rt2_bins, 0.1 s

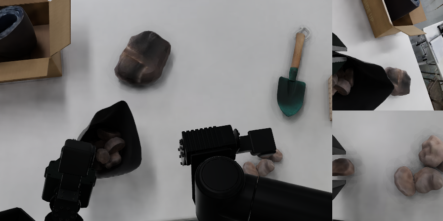R 415 -45 35, 0 0 -100, -99 -14 0, 39. L 435 198 153, 76 1 -65, -19 -95 -23, 9. Camera 217 37 1031, 31 -1 -95, -4 -100 0

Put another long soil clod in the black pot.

0 128 128 125 128 128 128 163 128 128 128 128 128 128 255
